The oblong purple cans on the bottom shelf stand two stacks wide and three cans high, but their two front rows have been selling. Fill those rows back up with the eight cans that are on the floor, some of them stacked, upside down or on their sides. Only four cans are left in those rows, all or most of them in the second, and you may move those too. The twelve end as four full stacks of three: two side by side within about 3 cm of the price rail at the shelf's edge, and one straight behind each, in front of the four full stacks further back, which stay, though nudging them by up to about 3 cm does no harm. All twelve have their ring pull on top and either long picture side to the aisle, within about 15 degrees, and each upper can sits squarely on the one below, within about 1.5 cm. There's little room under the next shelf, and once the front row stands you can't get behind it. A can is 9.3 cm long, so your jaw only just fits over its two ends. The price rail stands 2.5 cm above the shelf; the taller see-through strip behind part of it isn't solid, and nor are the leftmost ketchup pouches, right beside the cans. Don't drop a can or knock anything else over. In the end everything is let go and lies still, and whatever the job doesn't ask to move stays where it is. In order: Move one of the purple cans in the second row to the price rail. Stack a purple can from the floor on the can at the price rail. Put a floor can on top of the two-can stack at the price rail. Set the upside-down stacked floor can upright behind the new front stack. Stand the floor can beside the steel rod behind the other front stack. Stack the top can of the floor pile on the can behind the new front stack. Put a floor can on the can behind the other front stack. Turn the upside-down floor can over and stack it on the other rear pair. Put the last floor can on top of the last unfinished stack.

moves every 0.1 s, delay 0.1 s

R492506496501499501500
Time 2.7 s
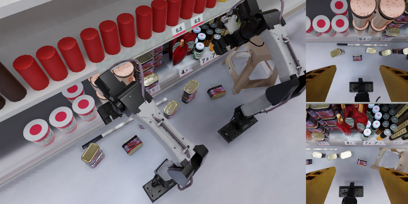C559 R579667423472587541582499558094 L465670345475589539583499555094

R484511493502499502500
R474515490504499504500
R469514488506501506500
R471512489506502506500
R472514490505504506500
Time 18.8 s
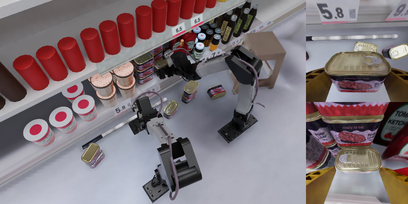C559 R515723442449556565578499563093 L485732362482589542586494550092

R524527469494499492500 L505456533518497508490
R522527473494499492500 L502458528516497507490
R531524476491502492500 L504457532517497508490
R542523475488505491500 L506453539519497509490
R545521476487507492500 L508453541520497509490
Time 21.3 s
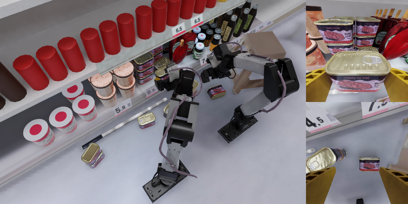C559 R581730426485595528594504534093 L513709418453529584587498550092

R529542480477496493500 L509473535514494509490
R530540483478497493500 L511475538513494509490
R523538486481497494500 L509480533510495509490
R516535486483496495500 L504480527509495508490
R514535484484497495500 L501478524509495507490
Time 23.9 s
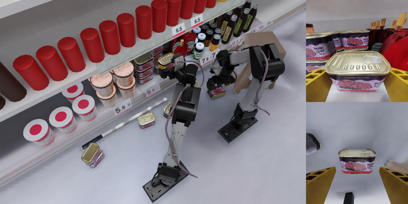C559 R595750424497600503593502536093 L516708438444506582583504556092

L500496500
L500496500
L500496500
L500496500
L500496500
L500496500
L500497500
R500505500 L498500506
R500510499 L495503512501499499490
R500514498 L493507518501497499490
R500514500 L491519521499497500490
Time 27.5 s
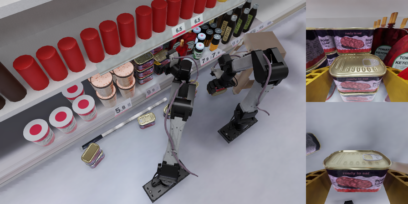C559 R594751422493599515593501536092 L511712448441504581581501559093

R484466508518497509490 L511511485497501500500
R483465507518498509490 L514510480
R481465506518498510490 L516510476497500500500
R481464507518499510490 L520508468497500500500
R481464507518499510490 L523505463497499500500
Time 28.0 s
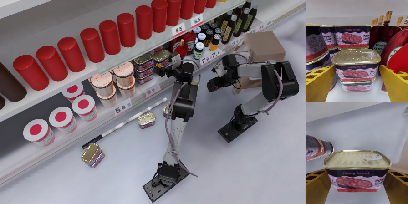C559 R590742422484593534592501539092 L514713444442504582582502558093

R481465507517500510490 L515505455493501501500
R482467506516500509490 L506506450488502501500
R484472506513500508490 L499507455488502501500
R485474506512500507490 L489507460489503500479
R486474506512501507490 L482512461487504500479
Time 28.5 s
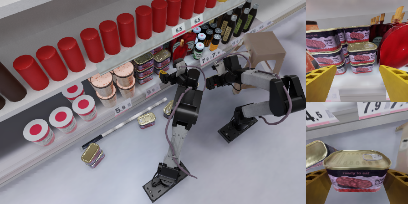C559 R585733423477584549591502541092 L517710429444510582583508555088

R486472506512501507490 L477516460484506500490
R489475506511501506490 L478514468488505499500
R488474507511501506490 L479513468488506498500
R488474506512501506490 L480518464485508499500
R486471506513501507490 L477519459482509499500
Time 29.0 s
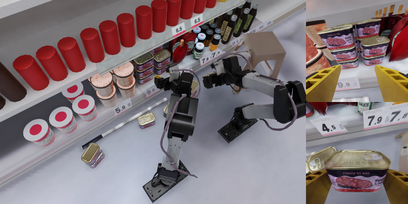C559 R580728423471578556590503543092 L508710417448522583586516549073

R490474506512502506490 L484516469487507499500
R489475506511502506490 L485512471487509499500
R488476506511502506490 L483515469485510500500
R487474506512502506490 L479514466484510500500
R491477506510502505490 L488512476488509500500
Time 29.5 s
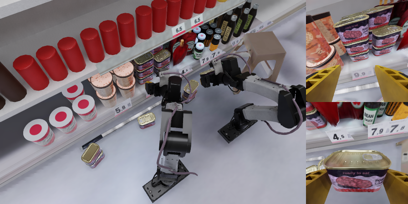C559 R575723423466570563589504545092 L497708406454535582589521541073

R493479506509503505490 L493516479488509500500
R494480507509503504490 L494523479487509500500
R494479506509503504490 L492524478487507500500
R495479506508503504490 L494522480489507500500
R496480506508503504490 L497522482489506500500
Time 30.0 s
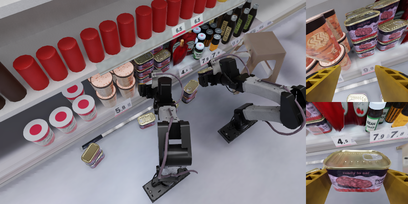C559 R572721423464566566589503545092 L491706401460542581591524533073

R496481507508503504490 L498523483490505500500
R496481506508503504490 L498523483490505500500
R496481506507503504490 L497522483491504500500
R496481506507502504490 L497522483490504500500
R497481506507502504490 L499522484491504500500
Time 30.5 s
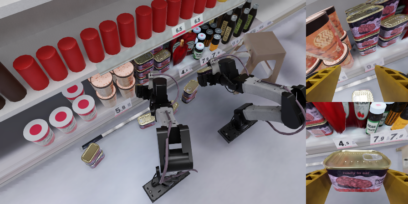C559 R571720424464564568589503545092 L488706399463546581592526528073

R497482506507502504490 L501522487492503500500
R498483505506502504490 L503521489493502499500
R498483505506502504490 L503522489493502499500
R498483505505502503490 L503521489494501499500
R498483505505502503490 L502520489495501499500
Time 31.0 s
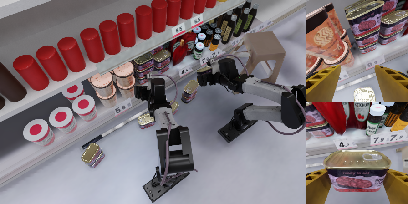C559 R571720424463563569589503545092 L487707397465548580593527525073

R499484505505502503490 L502517491495501500500
R499487505504502503490 L501511494497500500500
R499490504503501502490 L500505497
R499494502 L500504498
R498495502
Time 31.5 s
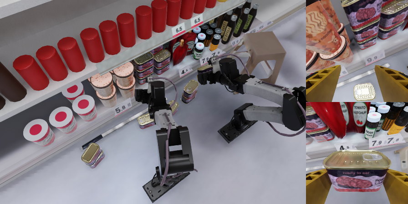C559 R571717425464559572590504543092 L488712395465552578593528523073

R498495502
R499495502
R499495502
R499496501
R499497501
hold
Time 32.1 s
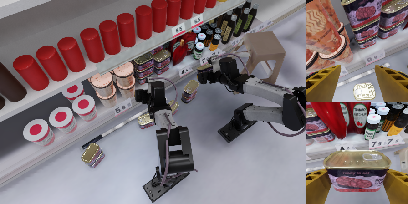C559 R570716425463558572590504543092 L488712395465552578593528523073

hold
hold
R493496500503499501490 L489495492496503500500
R487492501505499502490 L477490485493506501500
R484491501507499503490 L469481482493508501500
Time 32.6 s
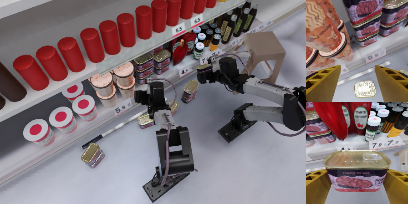C559 R569714425462556574590503544092 L485714392465556575593528522073

R484493501506500502490 L471476485494511502500
R485494502506501502490 L474477486494514502500
R485497501505501501490 L474480485493515502500
R492500502503502500490 L484482493497513502500
R489494503505502501490 L484484494497513502500
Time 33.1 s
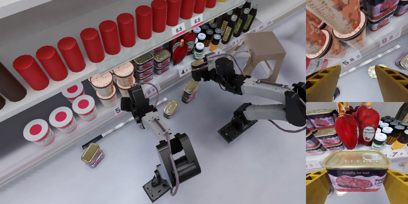C559 R560708426456544578588503548092 L471714380471570565595529511073

R483484506508502504490 L480489489494513501500
R477476507510500506490 L472492484491513501500
R478481507508501504490 L470493485491514502500
R480489505507501502490 L471496484490515501500
R480495504506501501490 L469496482490515501500
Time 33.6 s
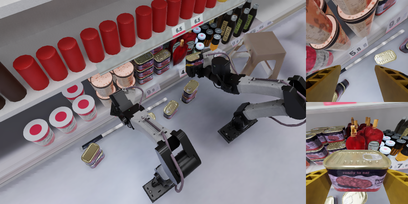C559 R551698428451529582587504550092 L462715370479580556596527498073

R487500503504501500490 L476493491494513502500
R486500504504501499490 L475494490495514503500
R483498504506500500490 L474496486493514502500
R478497504507499500490 L467498479490513501500
R485501503504500498490 L475497489494511502500
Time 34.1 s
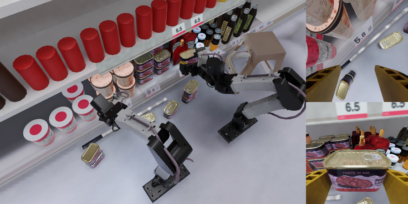C559 R543694429449518584586505551092 L452716360487589544596523483073

R484503503504500497490 L474497489494512502500
R481500504506500499490 L472499483492512501500
R476499504507499499490 L465502477490512501500
R484504503504499497490 L473501485493510502500
R483506504504499497490 L473502483492510503500
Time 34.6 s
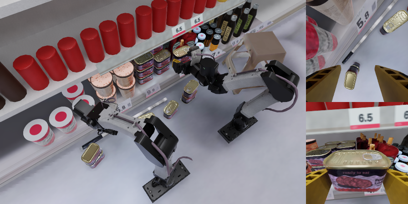C559 R534691430447509584584504553092 L442718351493594533594517470073

R479503505505499498490 L471503478490510502500
R473503505506498499490 L465506472487510501500
R473506505506498498490 L464510469486511501500
R475508507505498498490 L464511468485512501500
R476510507505498497490 L467511468485512501500
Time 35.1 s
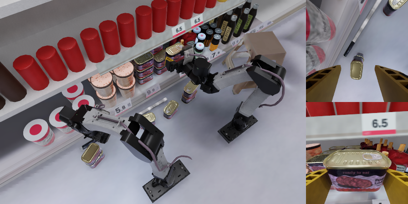C559 R524689433444500583583503556092 L432721341497598520590511459073

R482513509504498496490 L469512471486512502500
R487516510503498495490 L474512475488511502500
R492517509501499495490 L478511478489509502500
R494515508501499495490 L483509483491507501500
R496512506501498496490 L490509488494505500500
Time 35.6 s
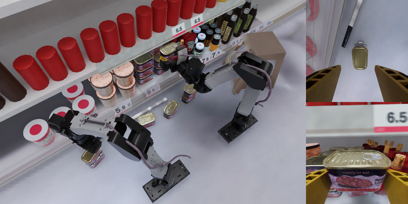C559 R518691436444497583583500556092 L424726331497600505585505447073

R498510504501498497490 L494510493497503499500
R498510503500498497490 L497510495
R498510502500498496490 L501513495498501497500
R498510502500498496490 L503515495498500497500
R498511502499498496490 L504517495498500496500
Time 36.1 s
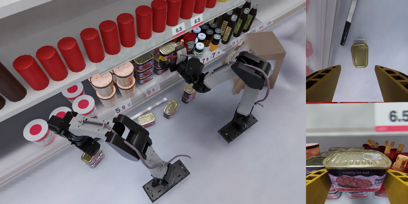C559 R518691437444496582583499556092 L423727329497600502583503445073

R498509502499499497490 L504517495498500496500
R498506501 L503514496498500496500
R499504500 L502512496498500497500
R500502500 L501510496498500497500
L501510496498500497500
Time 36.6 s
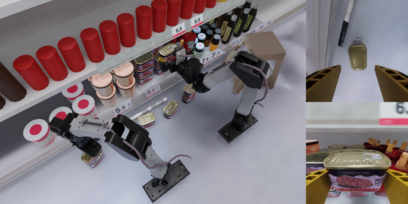C559 R517694437442497582582498558092 L424729329498600501583502445073

L501509497
L501509497
L501507497
L500504498
hold
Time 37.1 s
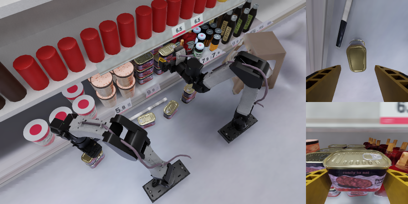C559 R517694437442498582582497558092 L424732328500600499583499445073

hold
hold
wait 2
R496502505 L499506499500498500500
R493505510499499500490 L498513499500496500500
R489510516 L499522498500493500500
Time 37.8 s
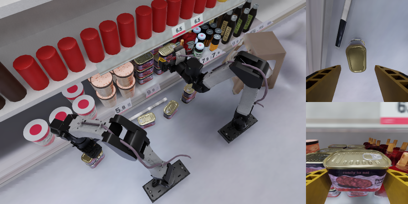C559 R517694438443498582582497557092 L423733328500600499583499445073

R487515518497498499490 L501528497500492499500
R486515516497498499490 L503527497500493498500
R486511514498498500490 L504524498500494498500
R488505510 L504517499500496499500
R490503508500498503490 L504513500500497499500
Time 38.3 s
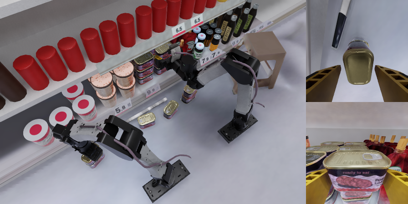C559 R513698445443500582582497557092 L422742327500600499586500449073

R493503506500498502490 L503507501500497499488
R494505506 L502505501500497500488
R496502504 L502503501500498500477
R497500501 L502503501500498500482
R498500500 L498496502501498502485
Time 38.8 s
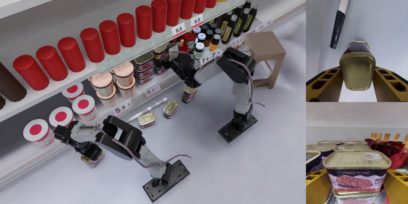C559 R511700448442501582582497558092 L422745327500600499586500450052

R498500500 L494490504502498504487
R498500500 L491476505503498506487
R498500500 L487463506503498508487
R499502499500499502514 L491454512507498508490
R500504498 L493446518511498508490
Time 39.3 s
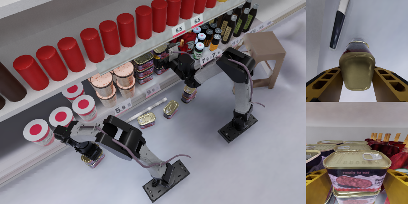C559 R510700448442501581581497558092 L423744327501600499587499450051

R500505499 L504448527515498506490
R500509499 L513453535518499503490
R500512499497500498500 L520461536519499500490
R502517498496500497500 L527462539520499498490
R503523497495500496500 L532462540522498497490
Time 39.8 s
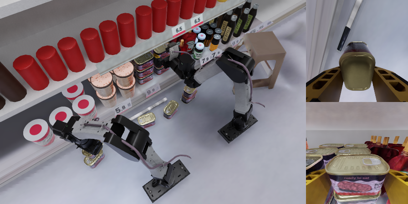C559 R510698448442497581581498558093 L427733332501599511588504452051

R503526496495500495500 L529464536520498498490
R505529495495500494500 L530463536521498498490
R506533494494500494500 L534462535521498497490
R506535493494500493500 L532464533520499496490
R508528492495500495500 L533463534521499496490
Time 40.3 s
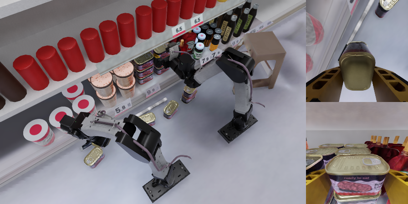C559 R510699448442497581581498558093 L438726342507596528589507455051

R509518490496500497500 L536463534522499495490
R509512490497499498500 L536465532521499495490
R507511487497499498500 L537462533521500495490
R505510484498498498500 L538461533522500494490
R504509484498498498500 L536462531521500494490
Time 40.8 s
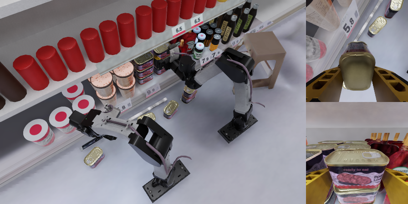C559 R511701447442499581581498558093 L450719350513589544590507458051

R505509484498498498500 L537461531522500494490
R506508483498499498500 L539461531523500493490
R507508484 L539462528522501492490
R509508481 L542461527522501491490
R512508479 L543460528522502491490
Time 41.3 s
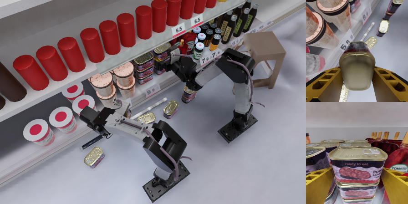C559 R512702445441499581581498559093 L462711357519578559591509460051

R513507479 L542461525521502490490
R516507477 L543459524521503489490
R521507474 L545459523521503488490
R521507474 L544460521519504488490
R523507471494500499500 L546459520519504487490
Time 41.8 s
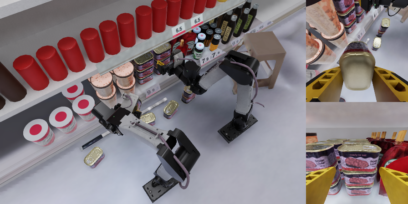C559 R516702438440499580580498560093 L475704365524565572592509461051

R526508469491499501500 L547459519520505486490
R524508472490499502500 L543463515517505487490
R524505473486498504500 L545463513516505485490
R526505472482496506500 L546462513516506485490
R523501476485497507500 L541466509513506486490
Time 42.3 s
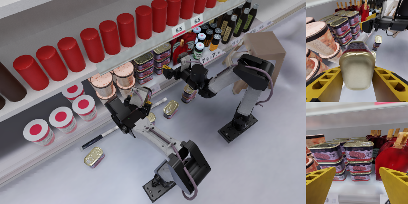C559 R523700429438505578578506562093 L487695373531547583591510461051

R525496478484496510500 L542466507512507485490
R530501479480495509500 L542466508513507485490
R530491479480494511500 L544465508512507485490
R525477482483494515500 L542467505510507485490
R517479484485494514500 L535471503508506487490
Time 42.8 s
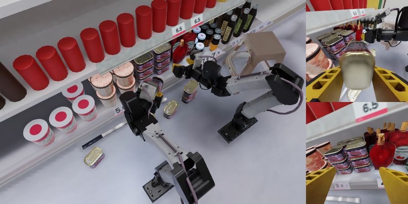C559 R533692422434511575574528561093 L499686379539529587590506457051

R518481483483493513500 L536471504509506487490
R521478482480492513500 L538467507511507487490
R524470480480491515500 L539468510510507486490
R522465479480490516500 L537472511508506485490
R512476482485491512500 L526483509503503487490
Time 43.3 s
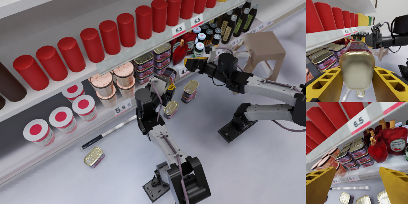C559 R545681417429517568565552555093 L514676384550509586586503449051

R511478480483490511500 L526482511504503487490
R515479478480490510500 L530473514508503487490
R520469475478490512500 L537456517514505487490
R520459471479488515500 L537446519516506485490
R517460470477487514500 L536443521517506484490
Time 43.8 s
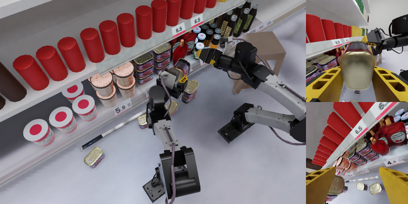C559 R554668412423521560554572544093 L528669390558492581581498441051

R513464469475486513500 L535439523518506484490
R503470470478486511500 L528448518515505485490
R496477474483487509500 L520457513511503487490
R493488481485489506500 L513463509509502490490
R494495487486492504500 L511463506509501492490
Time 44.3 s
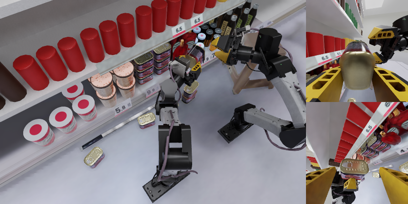C559 R561650403414520547537588531093 L540659398563471573575495434051

R496500491490494503500 L508464502509501494490
R494504495493496502500 L505470500508500495490
R492507497495497501500 L504474500507500495490
R491507499496498500500 L504477502506500495490
R490508501497499500500 L504478502506500496490
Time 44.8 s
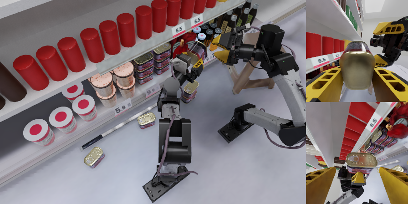C559 R559647400410519540531591527093 L542658401562468572574492433051

R491509503 L503477502506500496490
R493511504497501498500 L503475501507500496490
R495513505497502498500 L503472499508500496490
R497513506497502498500 L504471497508500497490
R498514505496502498500 L504470496508500497490
